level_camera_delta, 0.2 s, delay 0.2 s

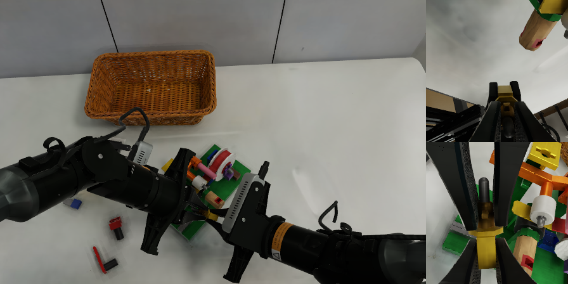R 3 570 193, -73 52 44, 34 -28 90, 10. L -26 544 196, 60 80 2, 34 -28 90, 10. Camera 684, 0 85 52, 100 0 0

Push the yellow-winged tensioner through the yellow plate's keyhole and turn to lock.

R500500500500500500515 L500500500500500500490
